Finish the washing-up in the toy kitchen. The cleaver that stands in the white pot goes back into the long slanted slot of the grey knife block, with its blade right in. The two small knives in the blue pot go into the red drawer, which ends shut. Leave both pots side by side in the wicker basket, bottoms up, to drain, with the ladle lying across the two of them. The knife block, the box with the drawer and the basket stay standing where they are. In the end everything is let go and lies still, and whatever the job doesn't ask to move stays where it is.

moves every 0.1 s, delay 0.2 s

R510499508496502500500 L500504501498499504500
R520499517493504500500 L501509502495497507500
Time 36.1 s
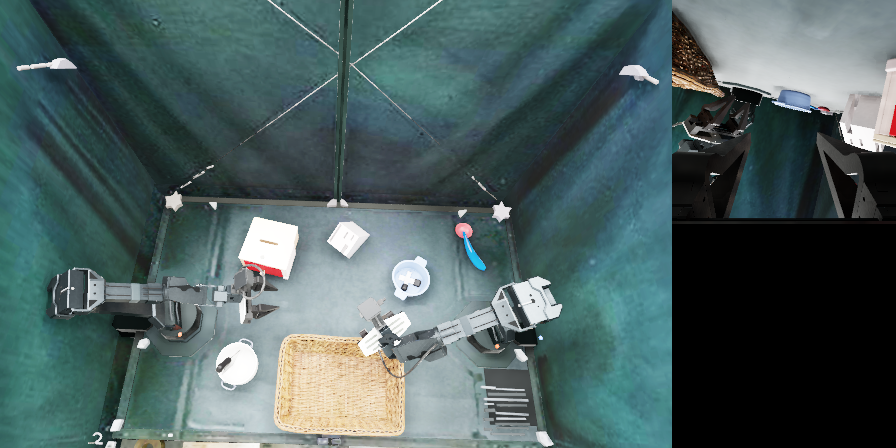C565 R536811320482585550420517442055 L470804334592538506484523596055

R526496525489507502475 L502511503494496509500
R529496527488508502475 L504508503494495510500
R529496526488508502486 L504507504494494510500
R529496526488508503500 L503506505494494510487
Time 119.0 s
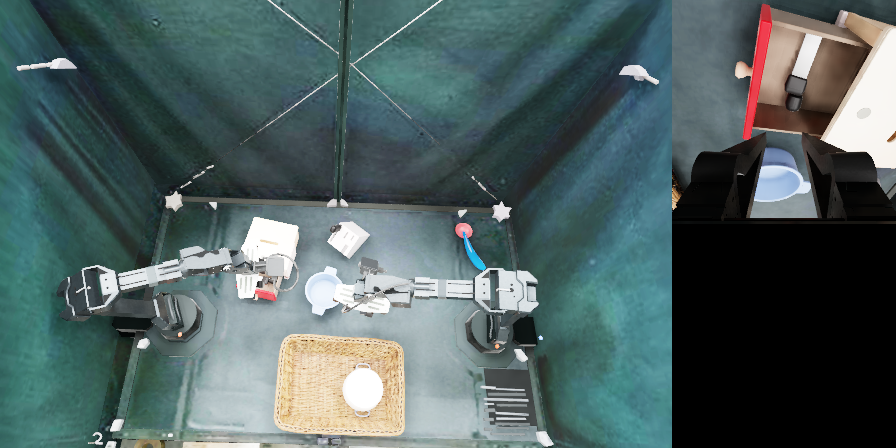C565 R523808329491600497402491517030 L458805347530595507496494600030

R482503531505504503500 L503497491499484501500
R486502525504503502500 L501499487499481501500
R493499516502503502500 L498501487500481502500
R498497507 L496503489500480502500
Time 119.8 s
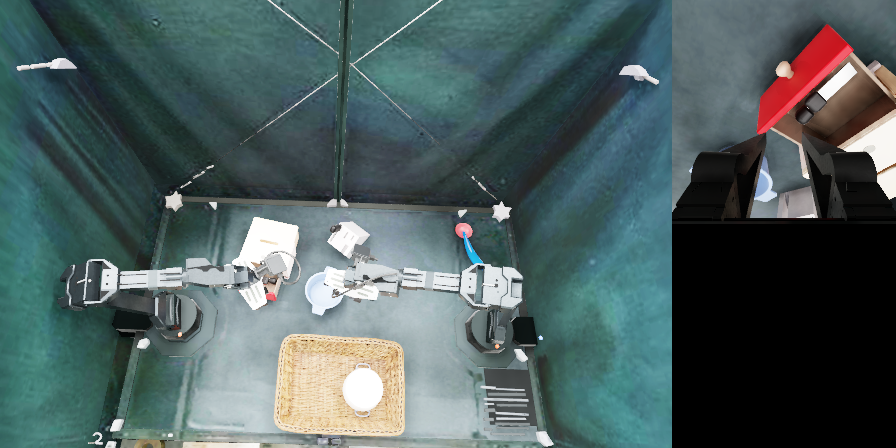C565 R516810340488599503403487522030 L456806341522596517447497585030

R499497503 L492505493503480498500
R499497501 L492504494504480497500
R500497501 L493503495505481496500
L493505495506482496500
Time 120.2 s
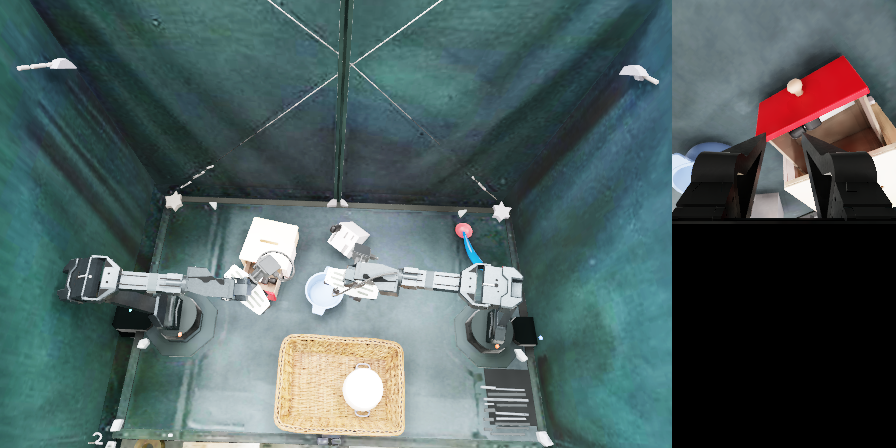C565 R516810341487599504403487522030 L453808339519595524425498566030

L493508494506481497500
L492512494508482497500
L491516494509482498500
L489519495511484498500
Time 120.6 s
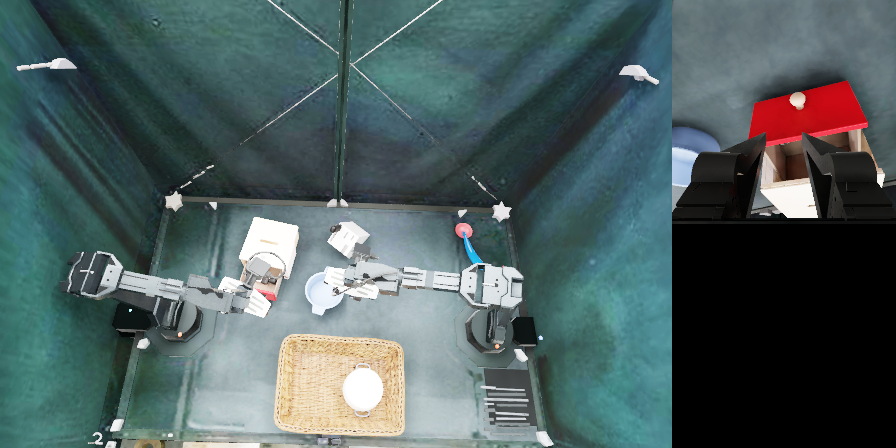C565 R516810341487599504403487522030 L451810337518592534410501544030

L489519497512485497500
L494520507509491498500
L499521517507496499500
L502518525504498500500
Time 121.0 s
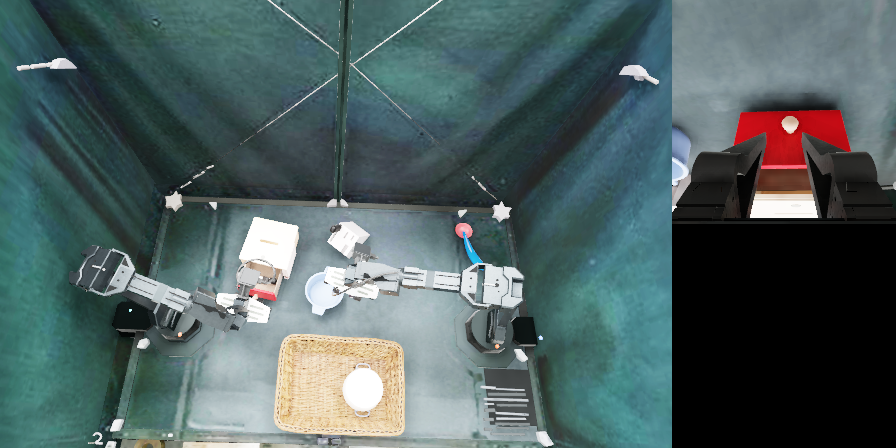C565 R516810341487599504404486522030 L447816335514588546403502525030

L503515528503499501500
L504509530
L504504531
L504501532
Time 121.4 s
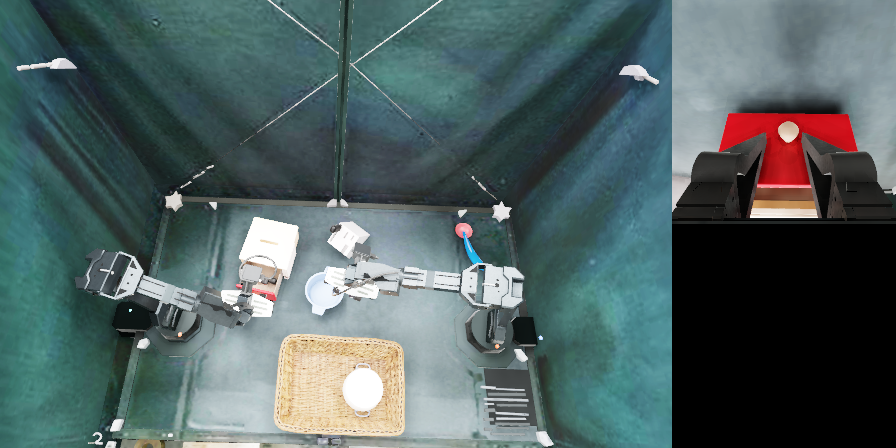C565 R516810341487599504404486522030 L449822343513587548403502523030

L504500530
L503499523
L505498519
L506497516
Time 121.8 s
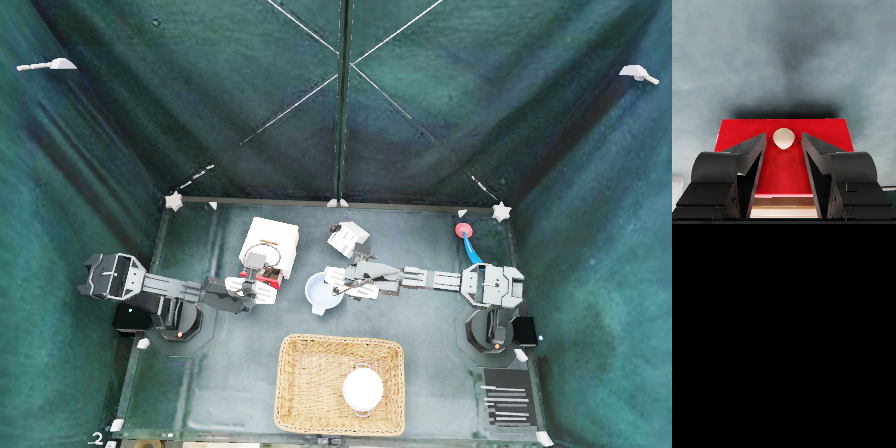C565 R516810341487599504404486522030 L450823352512587548403501523030

L506497516
L505496513
L505496511
L505496510
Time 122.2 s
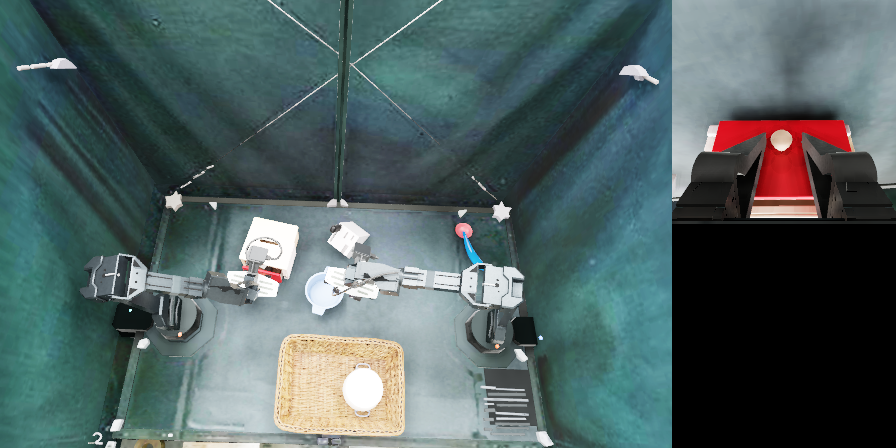C565 R516810341487599504404486522030 L451823357512587548403501523030

L505496510
L505496510
L505496510
L504496508
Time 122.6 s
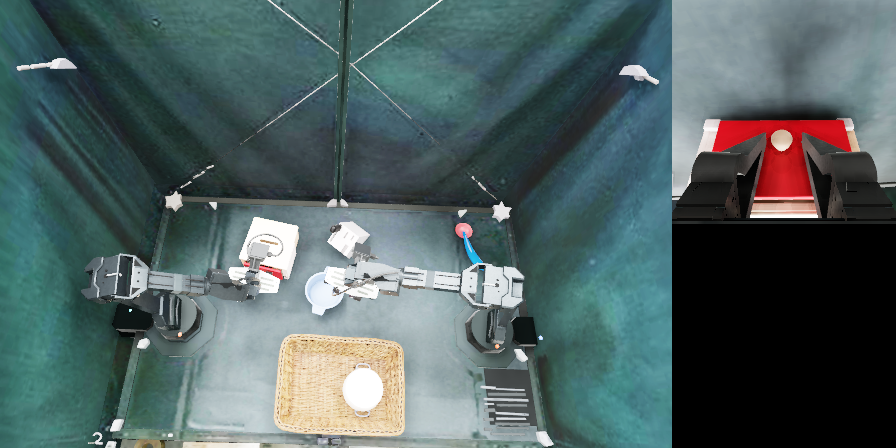C565 R516810341487599504404486522030 L451823359512587548403500523030

L503496505
L503496503
L504496503
L503496503
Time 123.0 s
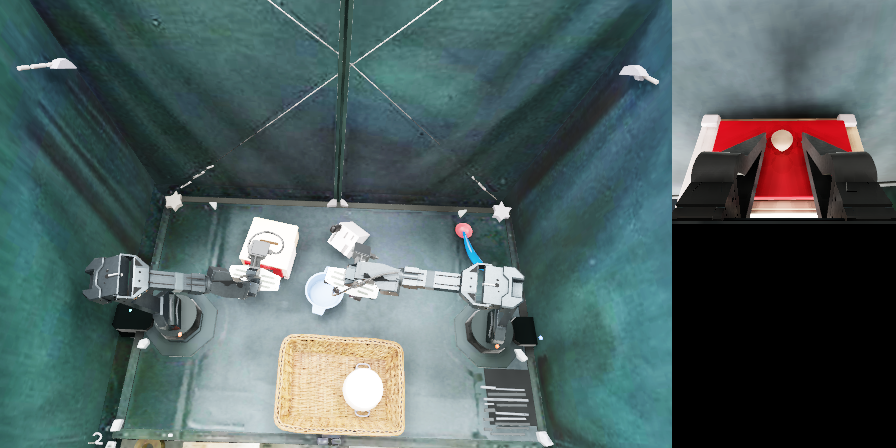C565 R516810341487599504404486522030 L452823361512587548403501522030

L503496503
L502497502
L501499501
hold
hold
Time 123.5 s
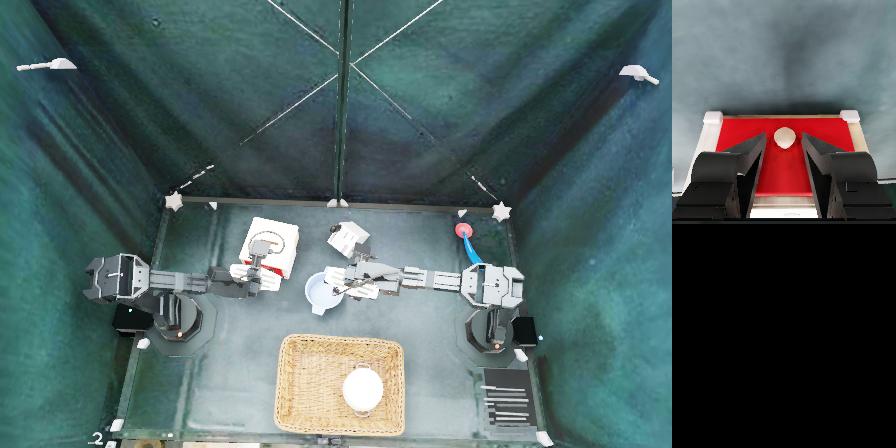C565 R516810341487599504404486522030 L452822361512586549403501523030

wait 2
R498511500
R496522500
R497529501
R498532500
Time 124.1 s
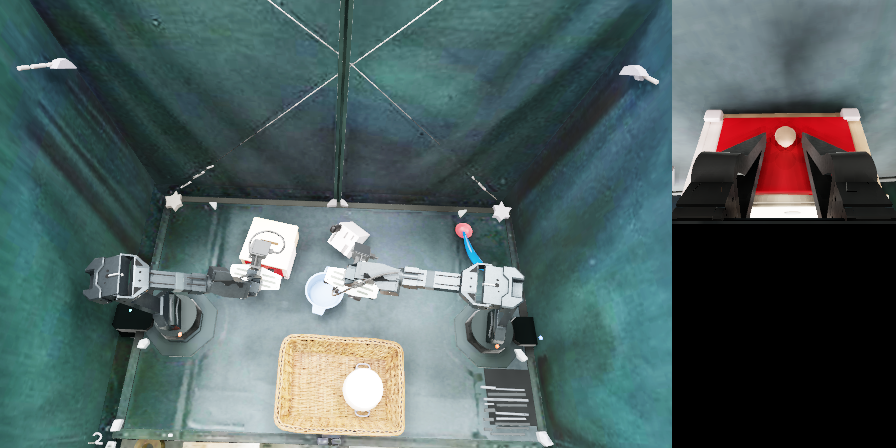C565 R515810341485599504404485522030 L452822361512586550403501523030

R499528500
R500527500
R501519499
R503513500
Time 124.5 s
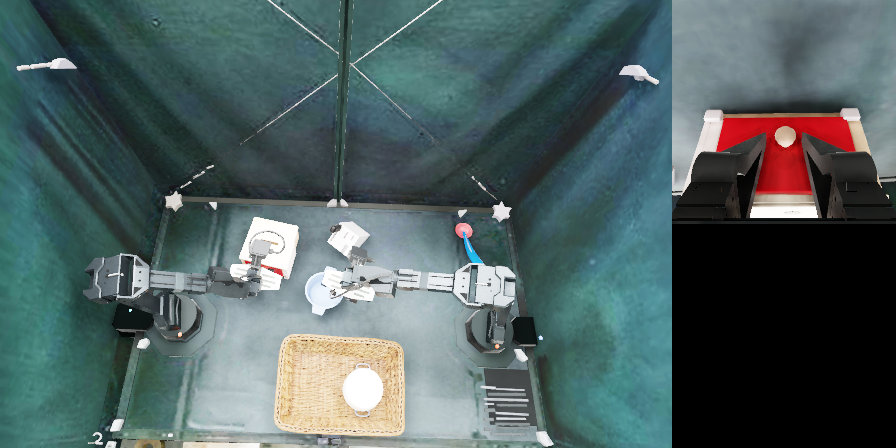C565 R514819341485599504404484522030 L452822361512586550403501523030

R503510500
R503509500
R503509499499500497470 L498489493
R503509499499499497470 L497478485
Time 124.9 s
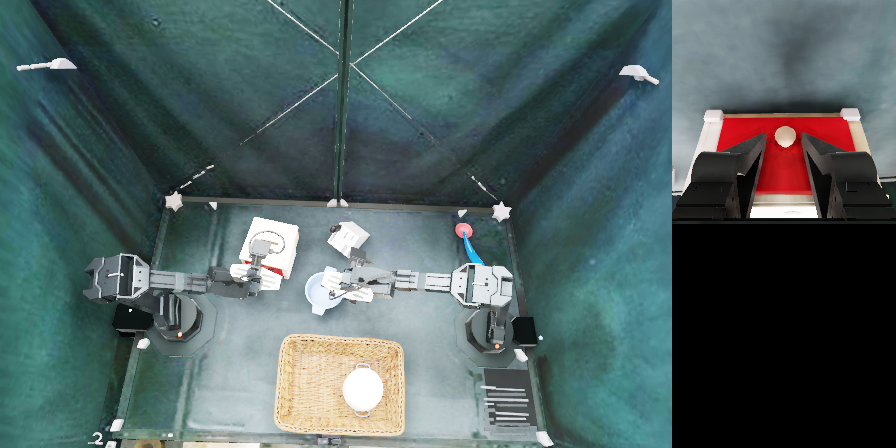C565 R513820341485599504404484522030 L452822361512586550403501523030

R503506499499499498484 L501468480499501495500
R502504499 L506464478498503491500
R501503499 L514471485497504486500
R502504500 L521478492497504482500
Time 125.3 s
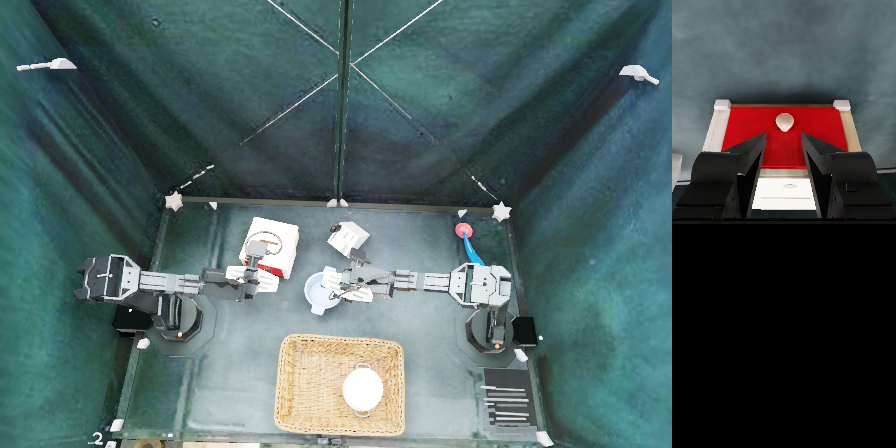C565 R514821341486599503404486522005 L452813356516586549403505523030

R501489499501499500496 L527482496496505479500
R501474498501499502496 L528483498496505478500
R501466495503497509496 L526485499496505478500
R499463494506495517496 L526486498496505478500
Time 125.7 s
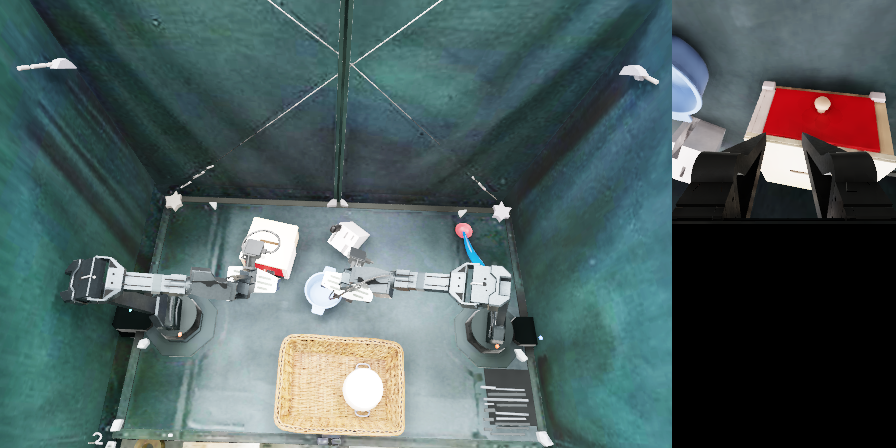C565 R515820342487599503403487522004 L462806354539581544408528529030

R497467493508494522497 L524486497496506479525
R497471489508493523497 L522486497496506480525
R498474488508493523497 L520485496496506480514
R498474488507493524497 L519484495496506480500
